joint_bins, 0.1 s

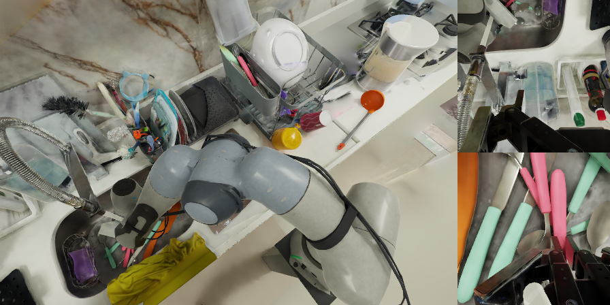R joints 27 69 20 -88 1 165 77, 475 225 32, -5 36 -93, 72 66 22, 12. L joints 5 -63 5 -159 2 125 9, 346 352 594, 48 2 -88, 2 100 3, 88. Camera 131 -47 1014, 36 -26 -90, -58 -81 0

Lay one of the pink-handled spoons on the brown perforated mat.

121 116 132 112 127 133 123 1 128 128 128 128 128 128 128 254
